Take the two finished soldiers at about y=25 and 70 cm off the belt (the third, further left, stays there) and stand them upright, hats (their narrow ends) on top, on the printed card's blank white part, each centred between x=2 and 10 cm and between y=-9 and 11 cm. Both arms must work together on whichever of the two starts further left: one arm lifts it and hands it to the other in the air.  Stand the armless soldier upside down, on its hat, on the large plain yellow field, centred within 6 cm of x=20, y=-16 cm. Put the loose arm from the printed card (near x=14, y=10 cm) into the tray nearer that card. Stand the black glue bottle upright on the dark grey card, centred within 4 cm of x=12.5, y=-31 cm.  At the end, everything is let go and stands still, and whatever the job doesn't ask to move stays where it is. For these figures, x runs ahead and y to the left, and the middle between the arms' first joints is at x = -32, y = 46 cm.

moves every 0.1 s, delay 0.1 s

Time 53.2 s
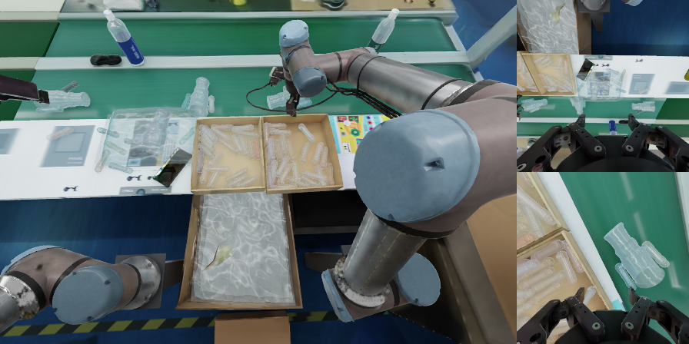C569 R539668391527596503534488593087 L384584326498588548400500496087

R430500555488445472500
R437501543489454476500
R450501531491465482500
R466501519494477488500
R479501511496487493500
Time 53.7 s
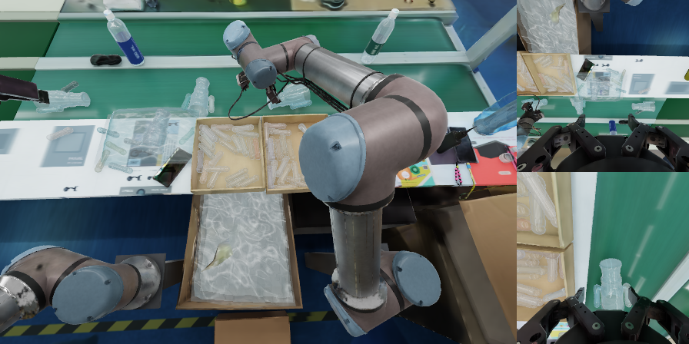C569 R519668406548587514478497598087 L384584326498588548400500496087

R489502505498493496500
R494502502499497498500
R497502501
R498502500
hold
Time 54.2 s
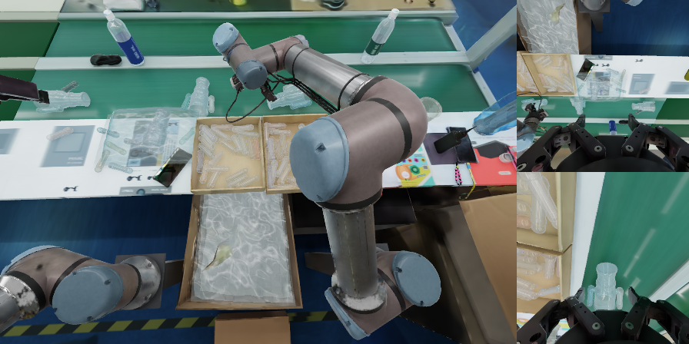C569 R515668408550585516470500595087 L384584326498588548400500496087

hold
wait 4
R503504501
R505509502
R507513502
R508517502
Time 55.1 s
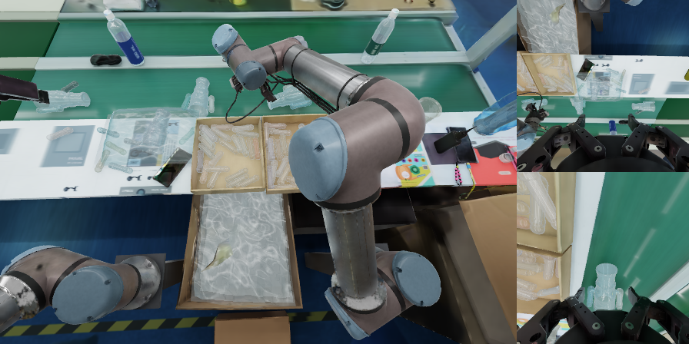C569 R515669408551585516470500595087 L384584326498588548400500496087

R508519502
R509520503
R509520503
R509520503
R509520503500501500500
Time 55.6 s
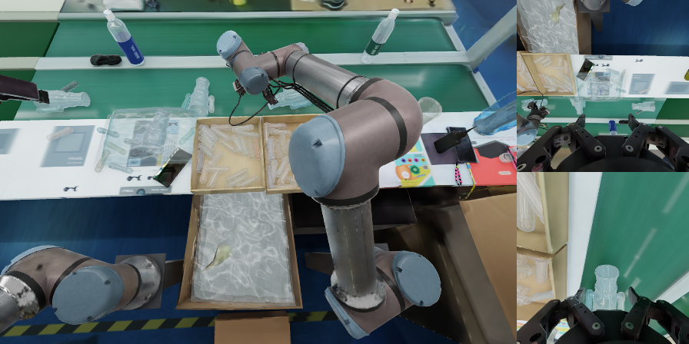C569 R518675409550585516470500595087 L384584326498588548400500496087

R509520503
R509520503
R509520503
R509520502
R509520502
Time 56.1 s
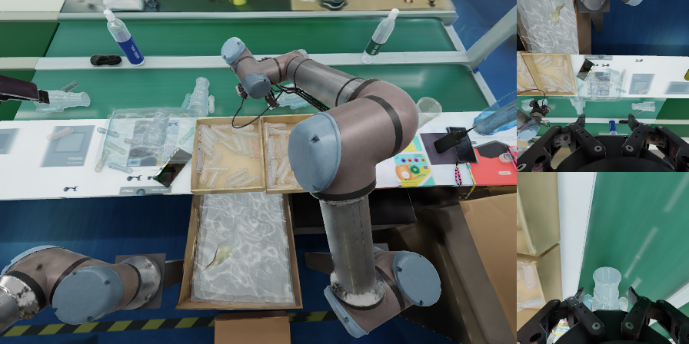C569 R520680410551585516471500596087 L384584326498588548400500496087

R510521502
R510521503
R508516502500500500460
R505511502500500500460
R503506501500500500460
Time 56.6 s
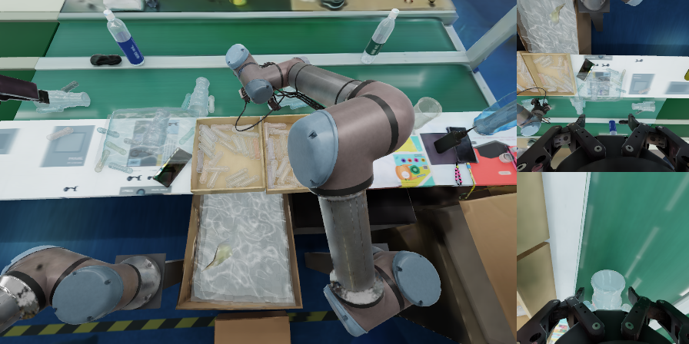C569 R523686411551585516471500596087 L384584326498588548400500496087

R502503500
R502502500500500500460
R501501500500500500460
R501501500500500500460
R501501499499500500460
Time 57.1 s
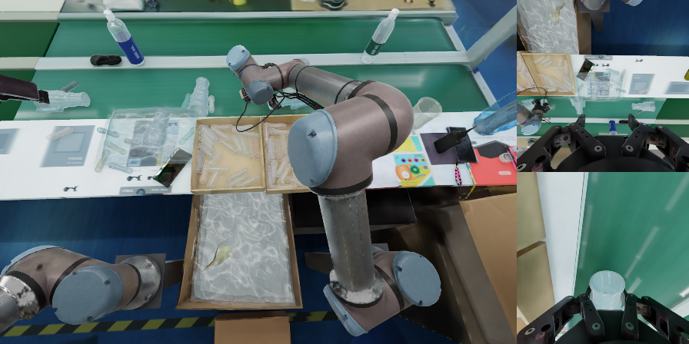C569 R523687411551585516471500596057 L384584326498588548400500496087

R501501499499500500460
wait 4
R500496499
R500491498
R500486497
R499482497
R499477498
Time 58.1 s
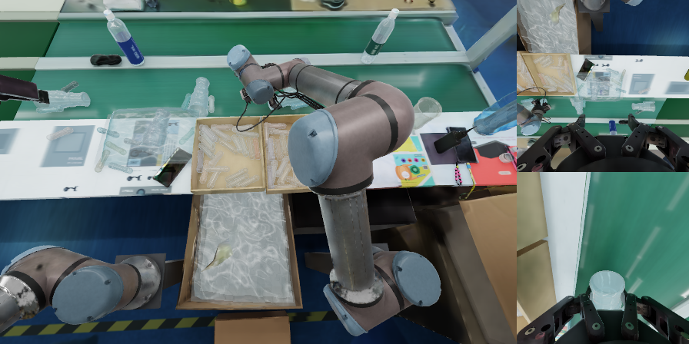C569 R523686411551585515471501596057 L384584326498588548400500496087

R499476498
R499475498
R499475498
R498475497
R498475497
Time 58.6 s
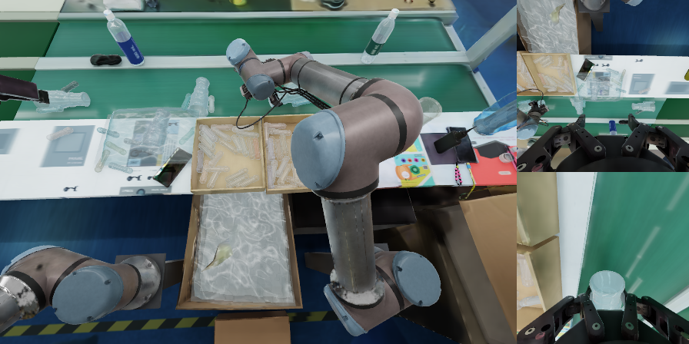C569 R524681410551585515471501596057 L384584326498588548400500496087

R498474497
R498474498
R498479499
R498485499
R499489500
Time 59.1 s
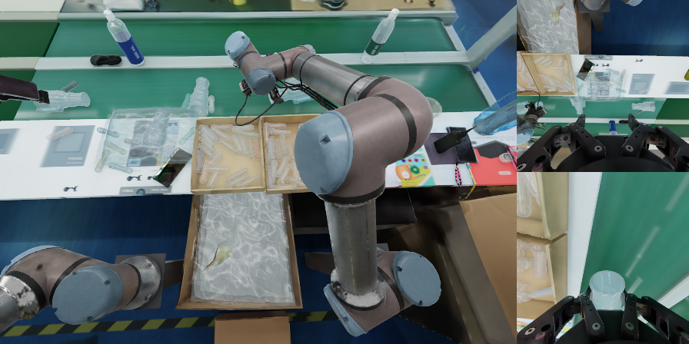C569 R524675409551585515471501596057 L384584326498588548400500496087

R499492500
R499494500
R499495500
R499496501
R499497500
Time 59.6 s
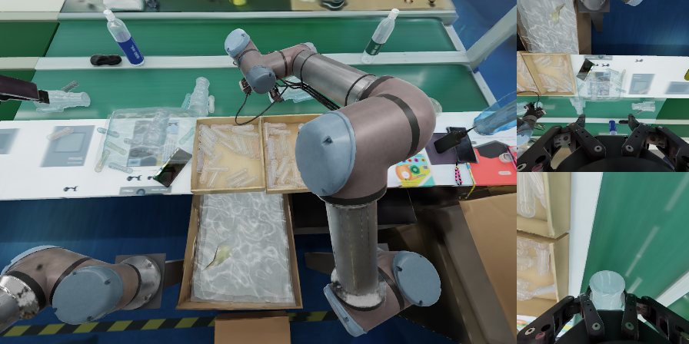C569 R524673409551585515471501596057 L384584326498588548400500496087

R499498500
hold
hold
hold
hold
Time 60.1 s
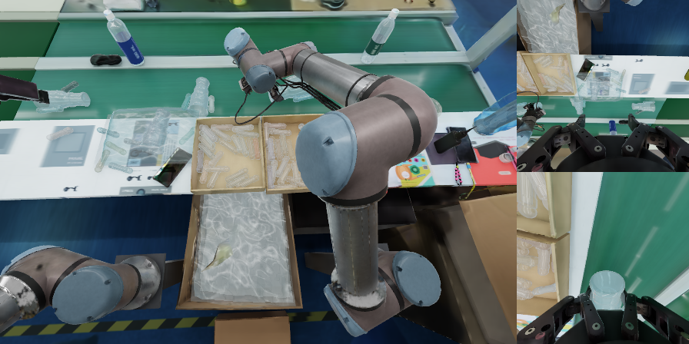C569 R523672409551585515471500596057 L384584326498588548400500496087

hold
R504501500
R516499498498503502490
R534497496496506504490
R556495491494509508490
R578492483491513512490
R597489474490517516490
R613485463489520520490
R622482450489524525490
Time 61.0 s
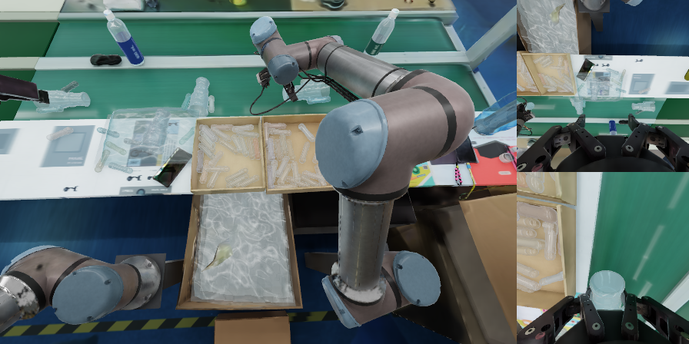C569 R541670406543590504481505598057 L384584326498588548400500496087

R595486457492519520490
R596484447493521523490
R595482436494523526490
R600478422496528531490
R578482435497523525490
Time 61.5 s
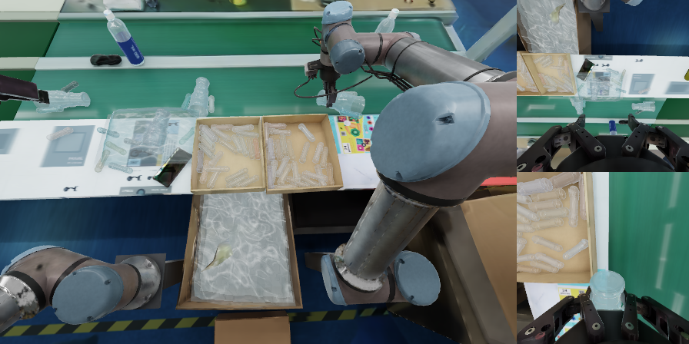C569 R574665393520597487501513599057 L384584326498588548400500496087

R573480427500525528490
R566478422504528530490
R562475414508532534490
R556472410512536536490
R546471413517539537490
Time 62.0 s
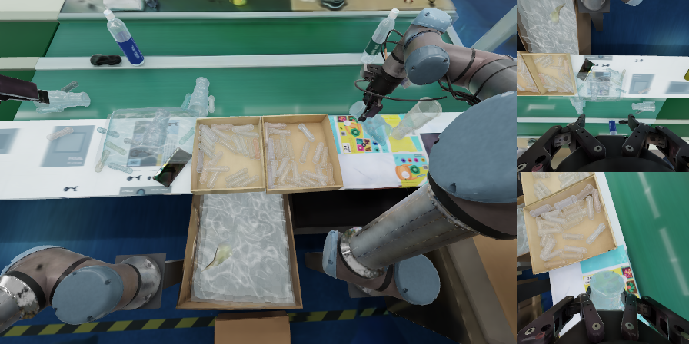C569 R598658371484598486525517595057 L384584326498588548400500496087

R537471421521540535490
R529472432525541532490
R524473444528541528490
R522475455530541524490
R522478466530540520490
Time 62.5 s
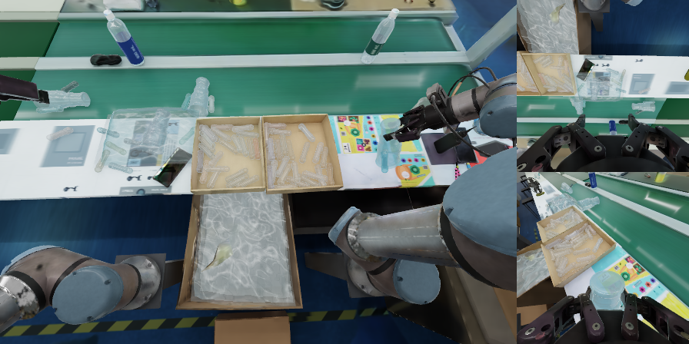C569 R611649348451585519557514581057 L384584326498588548400500496087

R523481474530538516490
R524484481529536512490
R525487485527534509490
R525490489524530506490
R524492492520526504490
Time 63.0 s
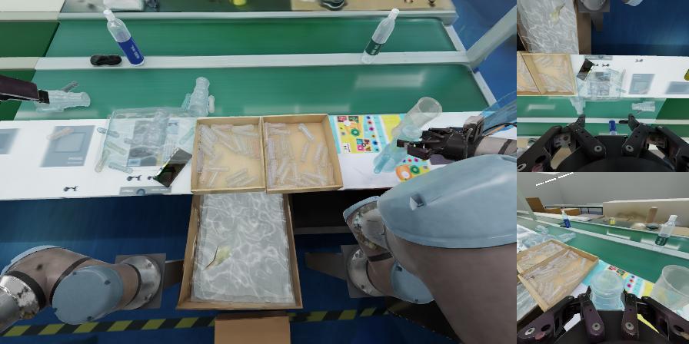C569 R618643340454564562582506556057 L384584326498588548400500496087

R521495494516521502490
R516497496512515501490
R510498497508510501490
R506499498504506500490
R503500499502503500490
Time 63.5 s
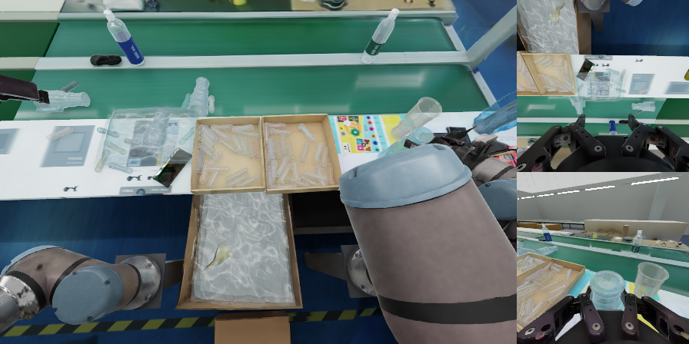C569 R624641338466551579592500539057 L384584326498588548400500496087

hold
hold
hold
hold
hold
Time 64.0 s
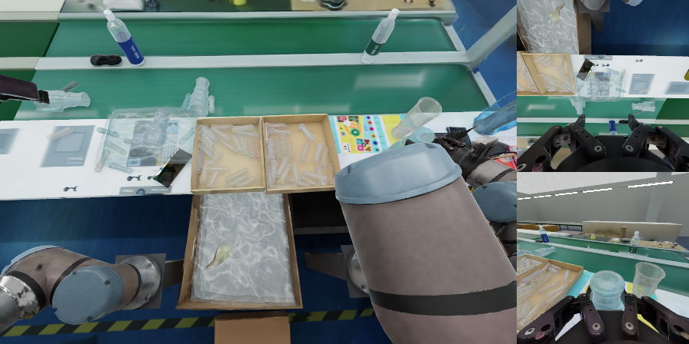C569 R624641338468550580593500537057 L384584326498588548400500496087

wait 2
R499506500
R499511500
R499516500
R499520500
R500521500
R500522500
R500523500
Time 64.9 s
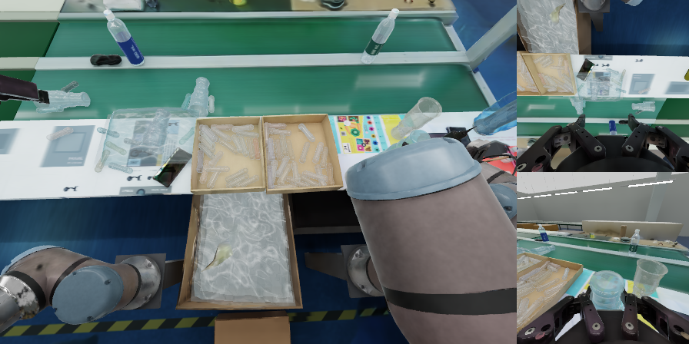C569 R624645338468550580593500537057 L384584326498588548400500496087

R499523500
R499518500500500500530
R499512500500500500530
R499507500500500500530
R500503500500500500530
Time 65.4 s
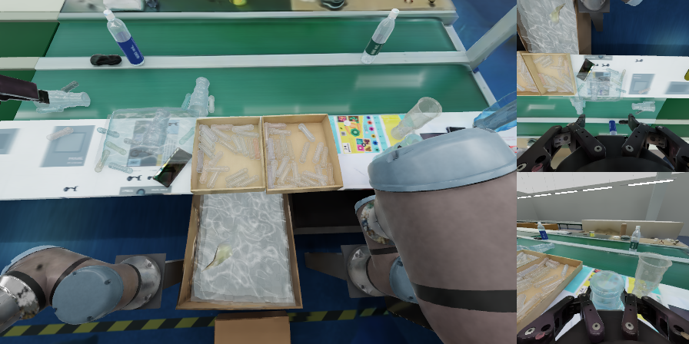C569 R624651338468550580593500537060 L384584326498588548400500496087

R500502500500500501525
R500501500500500501510
hold
hold
hold
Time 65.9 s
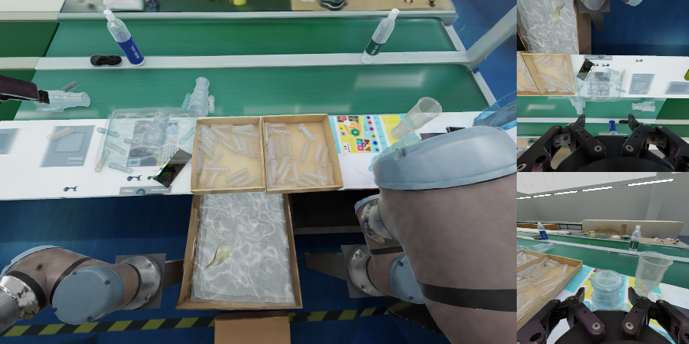C569 R624652338468550580593500537087 L384584326498588548400500496087

hold
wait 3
R501494498
R501490497
R501485496
R501483496
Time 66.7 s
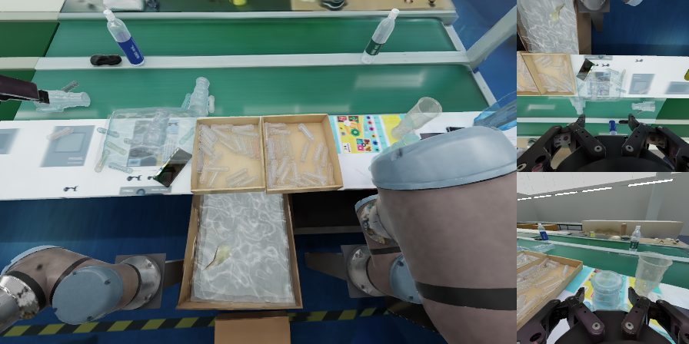C569 R624651338468550580593501537087 L384584326498588548400500496087

R501481495
R501481495
R502481495
R502481495
R502480495
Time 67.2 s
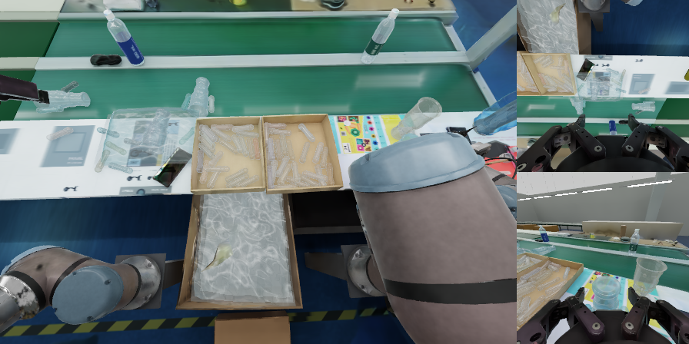C569 R625645337468550580593501537087 L384584326498588548400500496087

R501480495
R501480495
R501480495
R501485496
R500490497
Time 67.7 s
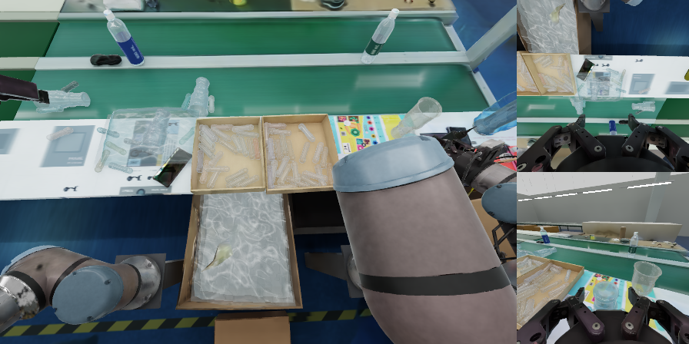C569 R625639335468550580593501537087 L384584326498588548400500496087

R500495498
R500498499
hold
hold
hold
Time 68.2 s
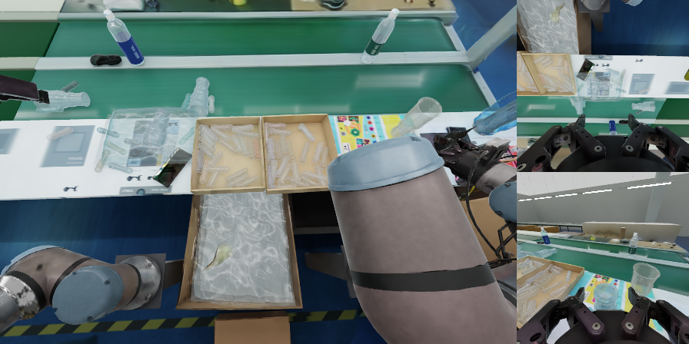C569 R626637335468550580593501537087 L384585326498588548400500496087

L501500502
L505500510499500500500
L511500521497501500500
L518500536495501500500
L527502552493501500500
L535506567491502500500
L542513581489502500500
L549523594487502500500
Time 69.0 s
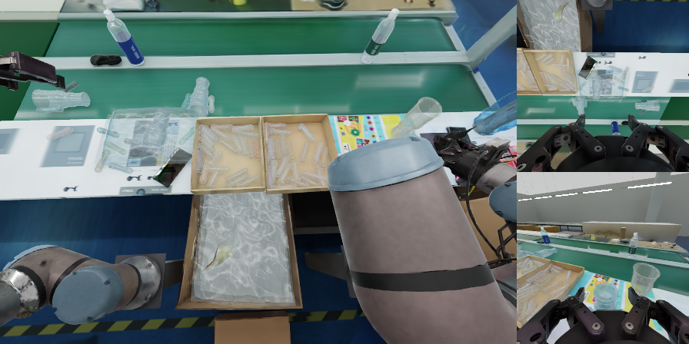C569 R626637335468550580593500537087 L389585338499590543400500497087

L555535604486502500500
L561549612485502500500
L548543587488502500500
L551555590488502500500
L553568592487502500500
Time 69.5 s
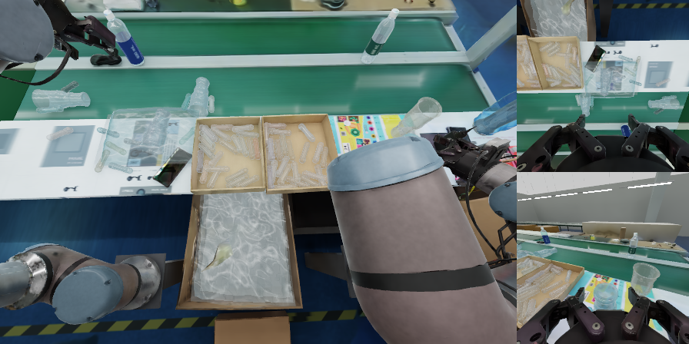C569 R626637335468550580593500537087 L403595368500596529400500499087

L542557573490501500500
L546571578488501501500
L549585580488501501500
L539571563490501501500
L543585565489501500500
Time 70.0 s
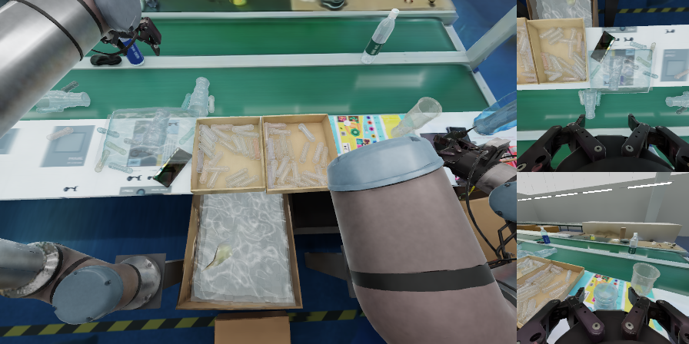C569 R626637335468550580593500537087 L416615393500598517400500501087

L543596563489501500500
L545608563488501500500
L535588548490501500500
L533590543491501501500
L530588537491501501500
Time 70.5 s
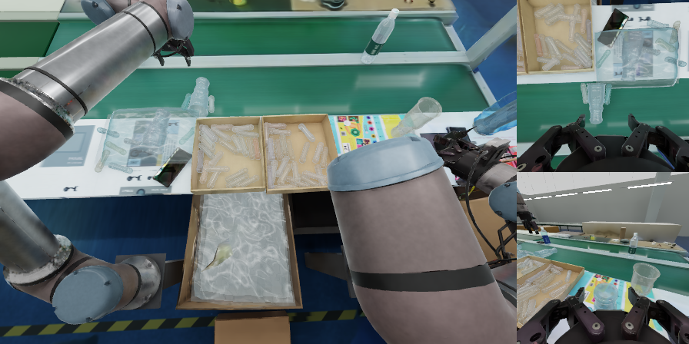C569 R626637335468550580593500537087 L428642412500600506400500502087

L528586532492501501500
L524578527493500501500
L518560519494500500500
L512540512496500500500
L507524507
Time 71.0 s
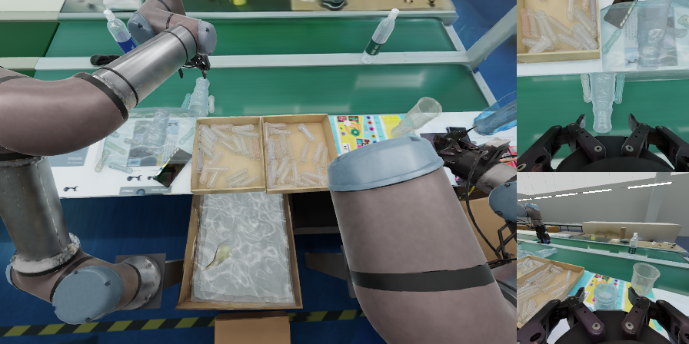C569 R626637335468550580593500537087 L435666421500600498400500502087

L504513504
L502507502
L502504501
L501502500
hold
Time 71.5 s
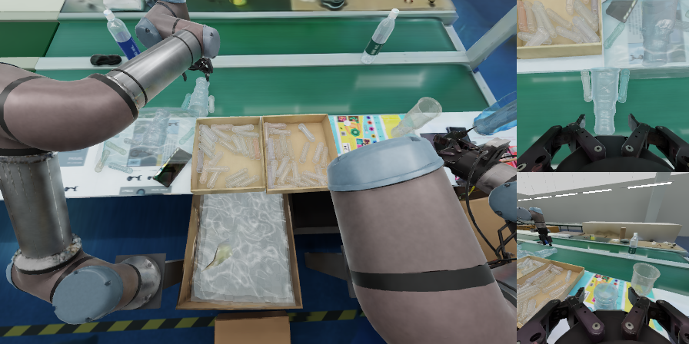C569 R626637335468550580593500537087 L436670423500600496400500502087

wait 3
L500505500
L500510500
L500516500
L500521500
L500524500
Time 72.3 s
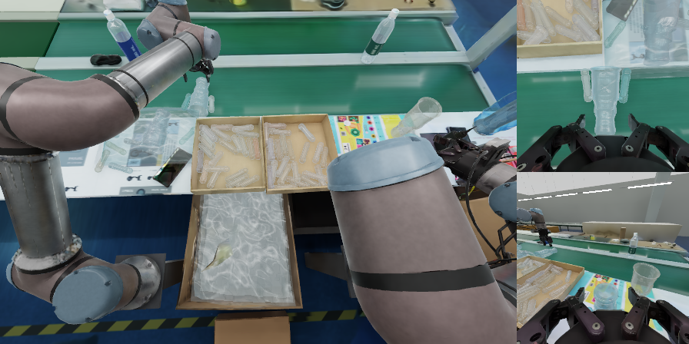C569 R626637335468550580593500537087 L436672423500600496400500502087

L500525500500501500500
L500525500
L500526500
L500526500
L501526500
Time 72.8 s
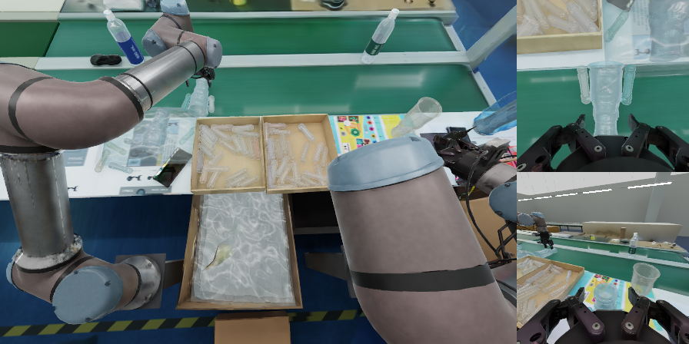C569 R626637335468550580593500537087 L437679423500600496400500503087

L501526500
L501525500
L500520500500500500460
L500514500500500500460
L499508500500500500460
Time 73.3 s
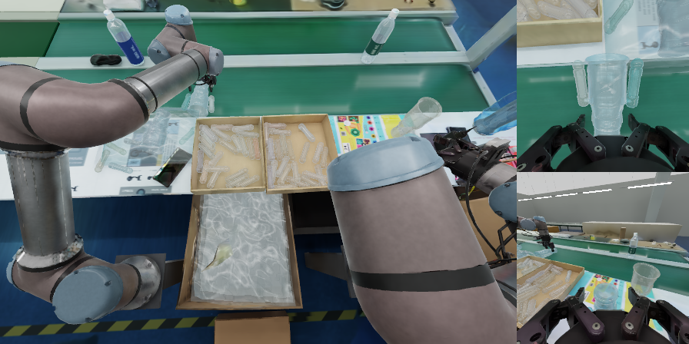C569 R626637335468550580593500537087 L437686423500600496400500503087

L499505500
L499503500500500500460
L499502500500500500460
L499502500500500500460
L499502499500500500460
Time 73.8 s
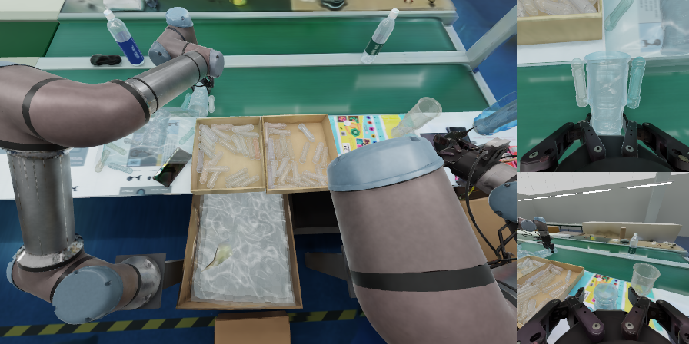C569 R626637335468550580593500537087 L437687423500600497400500503060

L499502499
L499502499
L499502499
L499502499
L499496499
L499490500
L499485501
L499480502
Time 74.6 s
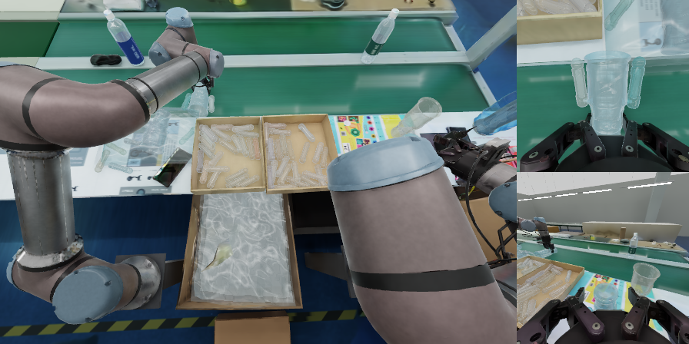C569 R626637335468550580593500537087 L437687423500600497400500503061

L500475504
L500471505
L500471505
L500471505
L499471505
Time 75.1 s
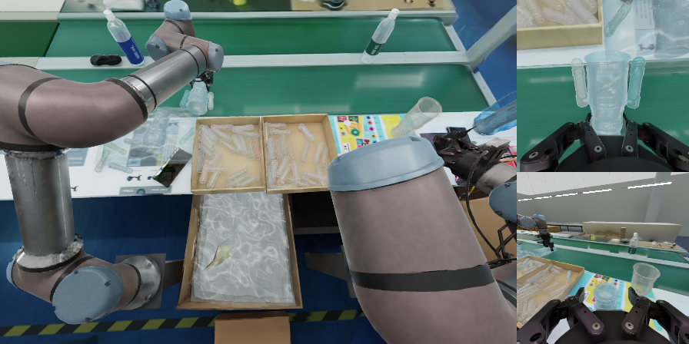C569 R626637335468550580593500537087 L437682423500600496400500503060

L499471505
L499471505
L499471505
L499471505
L499471505
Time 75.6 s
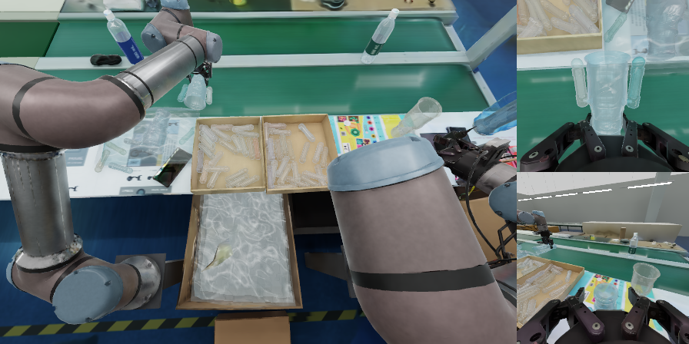C569 R626637335468550580593500537087 L437675425500600496400500503060

L500471505
L500471505
L500471505
L499471504
L499476504
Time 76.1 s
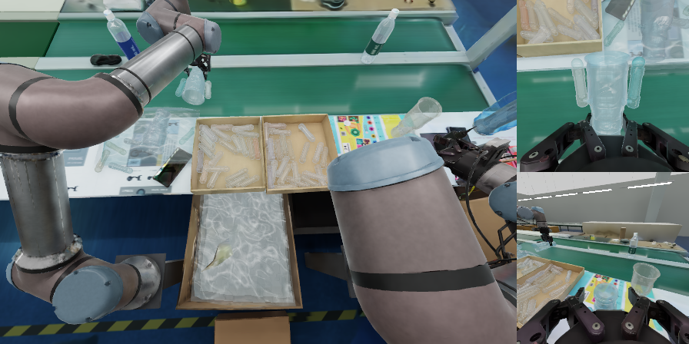C569 R626637335468550580593500537087 L437668426500600496400500503060

L499482503
L499487502
L499490501
L499492501
L499493501
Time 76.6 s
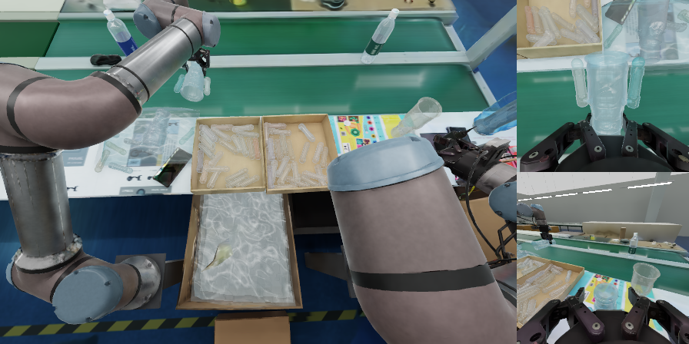C569 R626637335468550580593500537087 L437664426500600496400500503060

L500495501
L500498500
hold
hold
hold
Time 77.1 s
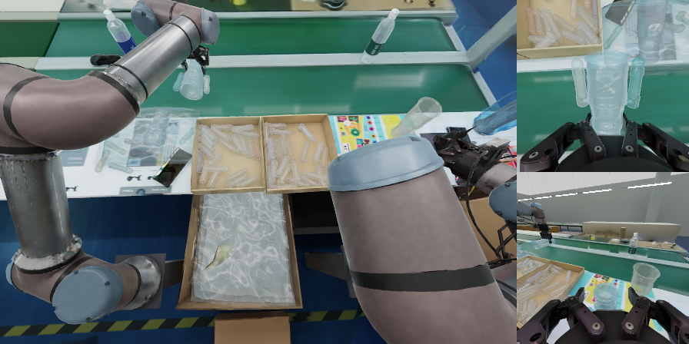C569 R626637335468550580593500537087 L437662427500600497400500503060

L500502500
L500502500
L500502500
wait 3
L509499499501503499490
L533490495504509496490
L570475488509519491490
L613456476515531485490
L600457478513527487490
L628444462517536483490
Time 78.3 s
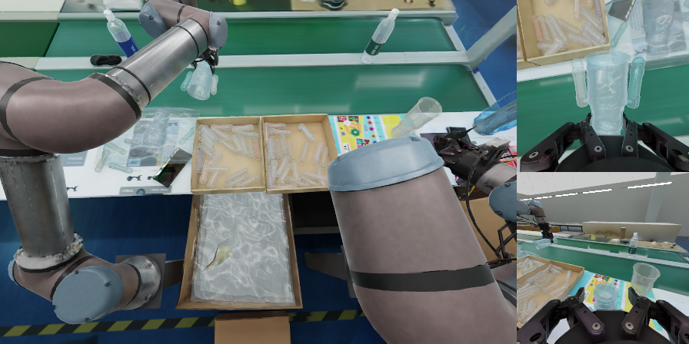C569 R626637335468550580593500537087 L451658425506600502402506517060

L597456468513527487490
L624440449518536483490
L595452458514528486490
L621436434520538482490
L593449446515530486490
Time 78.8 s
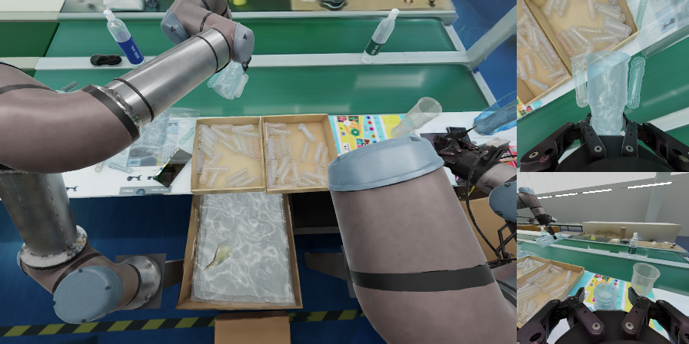C569 R626637335468550580593500537087 L485644415524596514414514549060

L614433421520539481490
L586447436516530486490
L600434413520537482490
L574448431516528486490
L582438411519534483490
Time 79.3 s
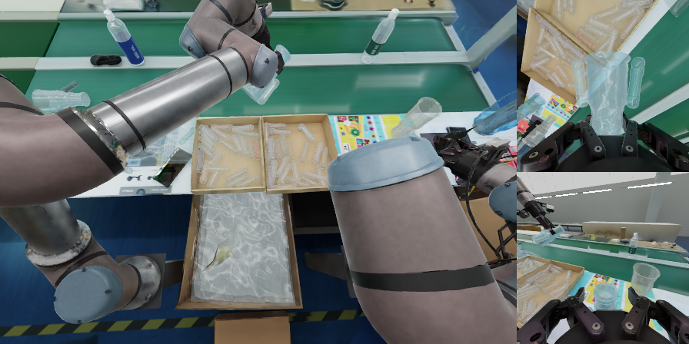C569 R626637335468550580593500537087 L516627396545587519440514579060

L560453431514526487490
L562447418516529485490
L556448417516528485490
L546454427514524487490
L532466446510517490490
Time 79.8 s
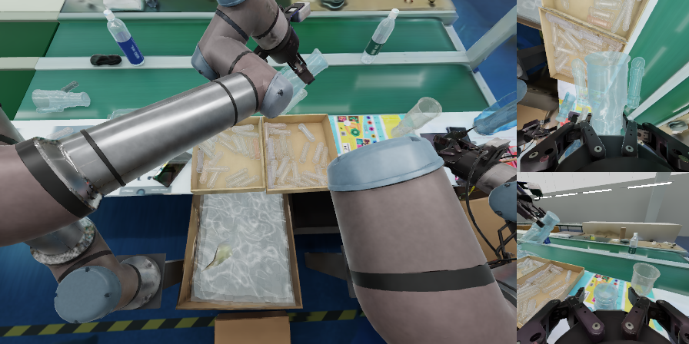C569 R626637335468550580593500537087 L537612373562576517468506594060

L519477466507511494490
L510486481504506497490
L505492490502503498490
L503494495
L501496497
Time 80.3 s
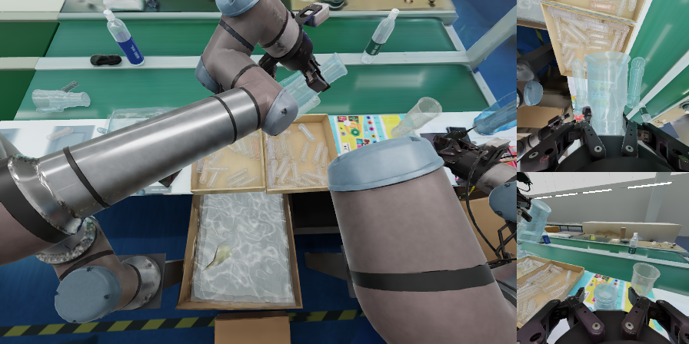C569 R626637335468550580593500537087 L543606363569571514479500598060

L501497498
L500498499
hold
hold
hold
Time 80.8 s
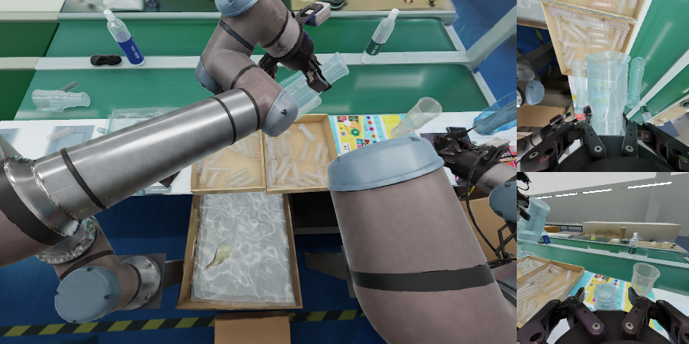C569 R626637335468550580593500537087 L544605362569571514480500598060

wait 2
R498497501500498499500
R495491504499494499500
R488480510498488498500
R480468517497481498500
R471457524495473497500
R462446532494466496500
R452439539494460495500
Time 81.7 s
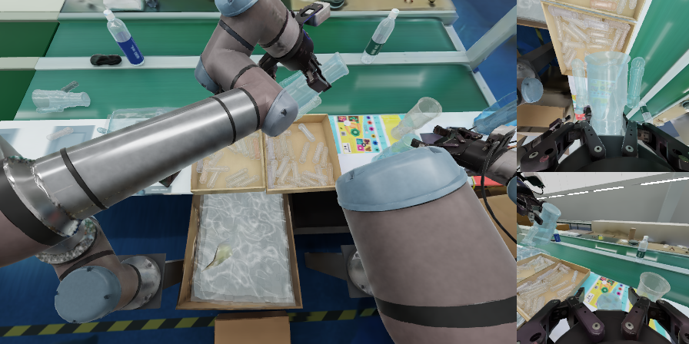C569 R621630338457553574586500550087 L544605362569571514480500598060

R441433545494454494500
R430431550494451493500
R419431552494448492500
R409433551495447491500
R400437548495447491500
